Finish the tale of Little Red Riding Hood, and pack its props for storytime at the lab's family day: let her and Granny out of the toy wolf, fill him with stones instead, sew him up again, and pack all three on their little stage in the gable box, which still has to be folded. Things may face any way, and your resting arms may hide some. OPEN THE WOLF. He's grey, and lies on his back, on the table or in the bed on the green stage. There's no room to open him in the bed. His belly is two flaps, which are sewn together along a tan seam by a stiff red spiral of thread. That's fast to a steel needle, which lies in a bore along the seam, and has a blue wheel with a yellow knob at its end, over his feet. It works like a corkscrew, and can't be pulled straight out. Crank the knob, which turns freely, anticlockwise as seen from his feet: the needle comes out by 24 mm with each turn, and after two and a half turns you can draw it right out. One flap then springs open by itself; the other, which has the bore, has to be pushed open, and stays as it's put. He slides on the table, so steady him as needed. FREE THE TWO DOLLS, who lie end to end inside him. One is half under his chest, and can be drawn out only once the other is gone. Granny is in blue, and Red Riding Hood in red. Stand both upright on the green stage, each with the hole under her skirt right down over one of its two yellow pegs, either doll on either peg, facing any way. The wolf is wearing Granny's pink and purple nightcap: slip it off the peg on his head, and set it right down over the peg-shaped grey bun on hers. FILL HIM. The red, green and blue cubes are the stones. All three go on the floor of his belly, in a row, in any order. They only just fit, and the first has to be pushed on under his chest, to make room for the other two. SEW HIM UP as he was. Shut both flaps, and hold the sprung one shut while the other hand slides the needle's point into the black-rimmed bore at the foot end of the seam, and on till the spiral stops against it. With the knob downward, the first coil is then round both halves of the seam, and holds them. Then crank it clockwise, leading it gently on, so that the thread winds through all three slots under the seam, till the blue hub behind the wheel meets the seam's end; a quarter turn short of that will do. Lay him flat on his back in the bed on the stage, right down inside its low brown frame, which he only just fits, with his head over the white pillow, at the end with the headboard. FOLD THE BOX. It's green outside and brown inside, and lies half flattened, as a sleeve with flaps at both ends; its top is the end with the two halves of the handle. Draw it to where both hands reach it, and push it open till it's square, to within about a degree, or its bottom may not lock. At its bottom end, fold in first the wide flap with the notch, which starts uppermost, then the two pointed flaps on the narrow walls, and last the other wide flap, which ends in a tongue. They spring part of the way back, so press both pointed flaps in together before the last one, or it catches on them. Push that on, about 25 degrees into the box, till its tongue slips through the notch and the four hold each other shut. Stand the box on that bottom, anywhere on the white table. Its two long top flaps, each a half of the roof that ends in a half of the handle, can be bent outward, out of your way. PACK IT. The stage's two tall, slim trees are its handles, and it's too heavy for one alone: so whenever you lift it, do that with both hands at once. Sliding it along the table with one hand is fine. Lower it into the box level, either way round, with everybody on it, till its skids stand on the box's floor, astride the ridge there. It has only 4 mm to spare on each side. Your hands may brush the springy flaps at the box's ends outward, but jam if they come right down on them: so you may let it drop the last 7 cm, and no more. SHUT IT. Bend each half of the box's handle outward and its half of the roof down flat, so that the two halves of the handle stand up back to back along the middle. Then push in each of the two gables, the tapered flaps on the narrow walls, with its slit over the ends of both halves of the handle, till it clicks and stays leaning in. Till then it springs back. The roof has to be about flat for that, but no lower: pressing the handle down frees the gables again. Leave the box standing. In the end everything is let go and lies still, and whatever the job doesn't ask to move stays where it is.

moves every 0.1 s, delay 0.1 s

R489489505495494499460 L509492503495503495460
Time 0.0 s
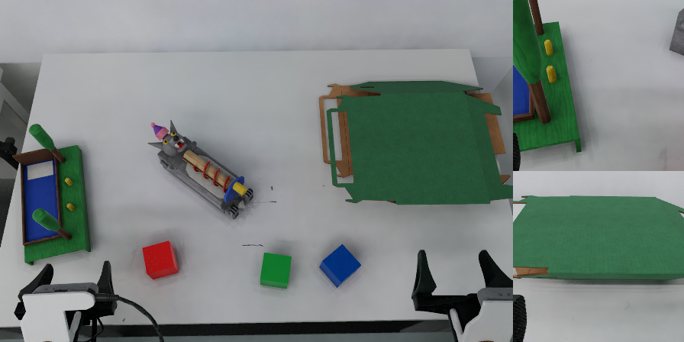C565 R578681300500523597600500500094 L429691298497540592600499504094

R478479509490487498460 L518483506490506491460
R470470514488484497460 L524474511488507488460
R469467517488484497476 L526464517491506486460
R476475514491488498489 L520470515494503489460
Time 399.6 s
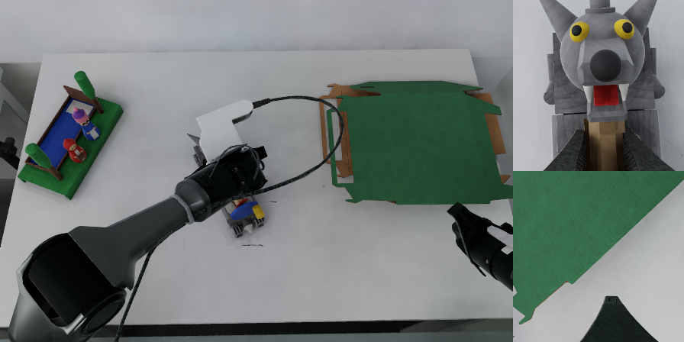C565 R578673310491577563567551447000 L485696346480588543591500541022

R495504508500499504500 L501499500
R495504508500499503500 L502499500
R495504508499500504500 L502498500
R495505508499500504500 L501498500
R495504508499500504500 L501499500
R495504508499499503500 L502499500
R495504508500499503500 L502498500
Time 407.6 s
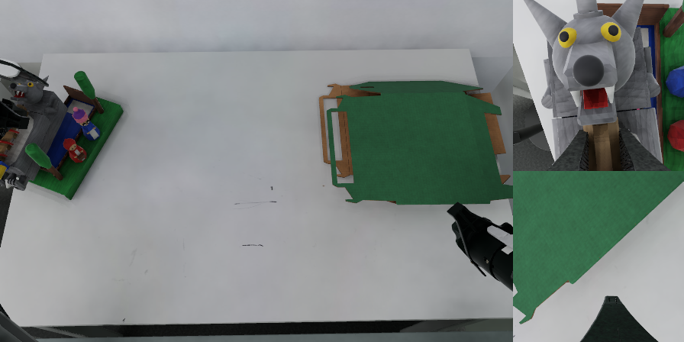C565 R578673310491577563568551447000 L394682366518587547594499467020

R495504508500499503500 L515470527511499496490
R496504508499499503500 L515470525511499496490
R496504508499499503500 L515470524512500496490
R496504508500500503500 L515469524512500496490
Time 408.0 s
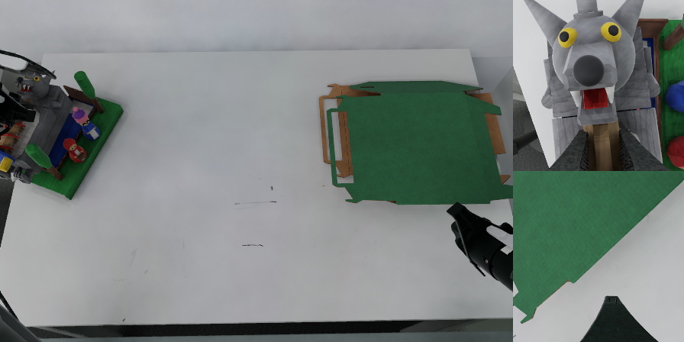C565 R578673310491577563567552447000 L395682370518587546594499466019

R496504508500500503500 L515469525512500496490
R496504508499500503500 L514468523512499496490
R496504508499499503500 L512468520512499496490
R496504508500499503500 L511468518511499496490
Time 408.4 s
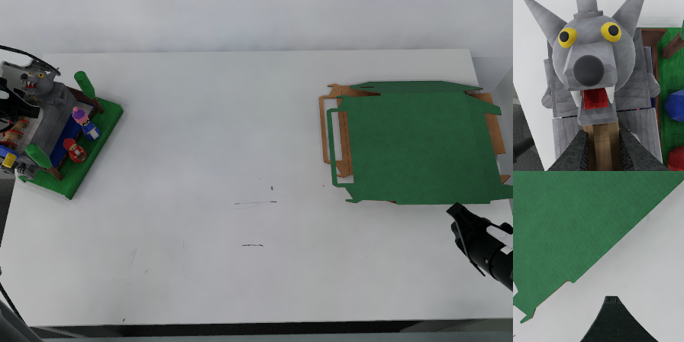C565 R578673310491577563567551447000 L396683372518587546594499466019

R496504508500499503500 L510468518512499496490
R496504508500499503500 L510468517512499496490
R496504508500500503500 L511468517512499496490
R496504508499500504500 L511468517512499496490
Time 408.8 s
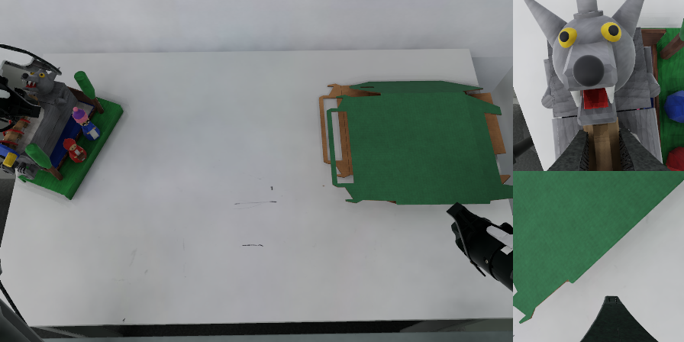C565 R578673310491577563568551447000 L397683372518587546594499465019

R496504508499500504500 L511468517512499496490
R496504508500500504500 L511468517512499496490
R496504508500500504500 L511468517512499496490
R496504508500500503500 L510470515511499496490
R495504508500499503500 L508475512509499497490
R495504508499499504500 L506483509507499497490
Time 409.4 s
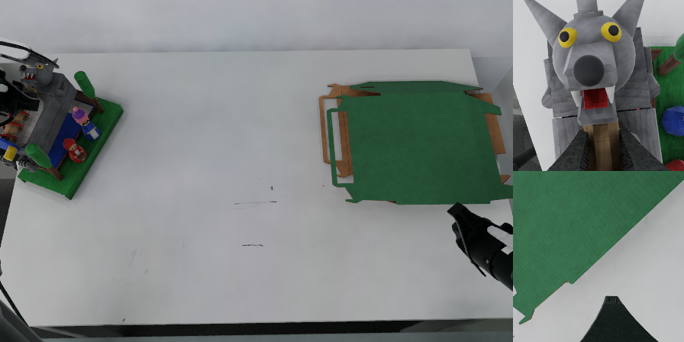C565 R578673310491577563567551447000 L398679374519584550594499466019

R495504508499499504500 L504489506505499497490
R495504508500499503500 L504491506504499497490
R495504508500499504500 L503492505504499498490
R495504508500500504500 L503492505504499498490
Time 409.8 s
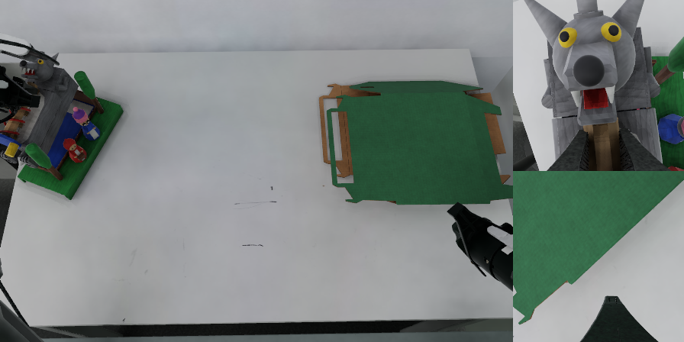C565 R579673310491577563568551447000 L398677375520584551594499466019

R495504508499500504500 L503492505504499498490
R495504508499500504500 L503492505504499498490
R495504508499499504500 L503492505504499498490
R495504508500499503500 L503493504503499498490
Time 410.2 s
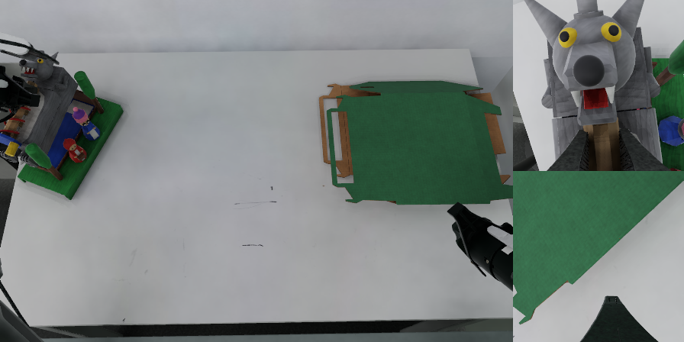C565 R578673310491577563567551447000 L398677376520583552594499466019

R495504508500499503500 L502495503
R495504508500499504500 L501498501
R495504508499499504500
R495504508499499503500
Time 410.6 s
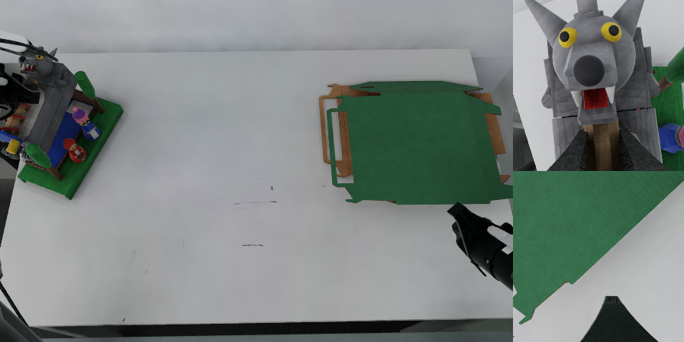C565 R579673310491577563568551447000 L399676376520582554594499467019

R495504508499500504500
R495504508500500504500 L503508499498503503490
R495504508500500503500 L505516497495505505490
R495504508499500503500 L504517497495505505490
R495505508499500504500 L504520496494505506490
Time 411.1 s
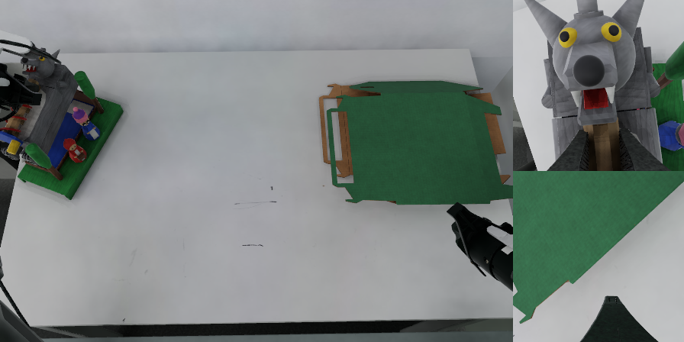C565 R578673310491577563568551447000 L400677376519583553593501464019

R496504508500500503500 L503521495494505506490
R496504508500499503500 L502521495494505506490
R496504508500499503500 L500520496495504505490
R496504508500499503500 L499516497496503504490
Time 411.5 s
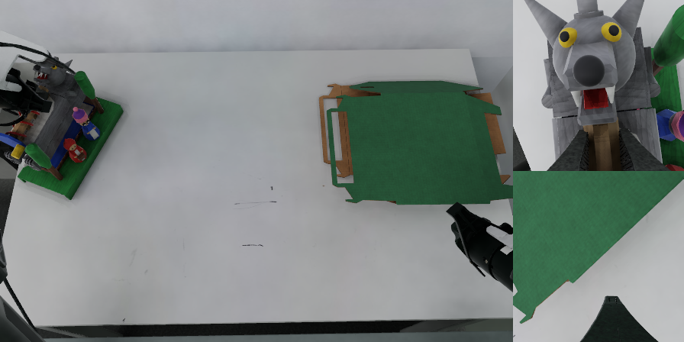C565 R578673310491577563567551447000 L402680375518586548591504459019

R496504508500500503500 L500517498496502503490
R496504508500500504500 L500520498495501502490
R496504508500500504500 L501522498495501502490
R496504508500500504500 L502524498495502502490
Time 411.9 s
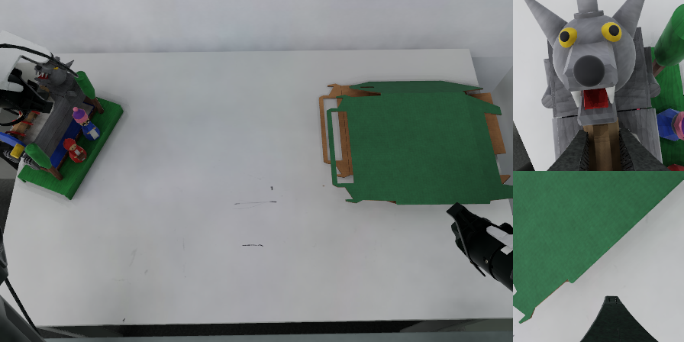C565 R578673310491577563568551447000 L402680375517586548591506458019

R495504508500499504500 L502524498495502502490
R495504508500499503500 L502524497495501501490
R495504508499499503500 L502523496494501501490
R495504508499500504500 L501523496494502501490
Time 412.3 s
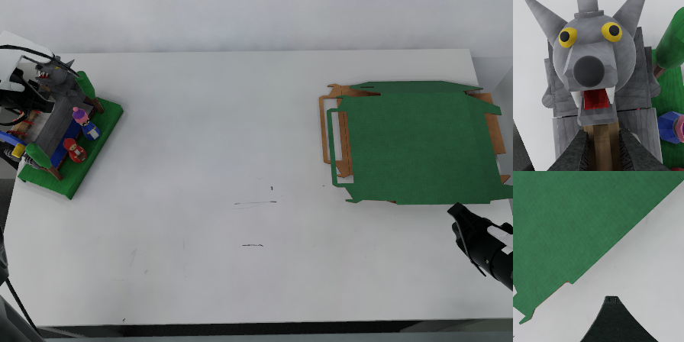C565 R578673310491577563568551447000 L402680376516585549591507458019

R495504508500500504500 L501523496494502501490
R495504508500499503500 L501523496494502501490
R495504508499499503500 L501523496494502501490
R496504508499500504500 L501523496494502501490
R496504508500500504500 L501523496494502501490
R496504508500500504500 L501522496494501501490
R495504508499500503500 L502521497494501500490
R495504508499499503500 L503518497495501499490
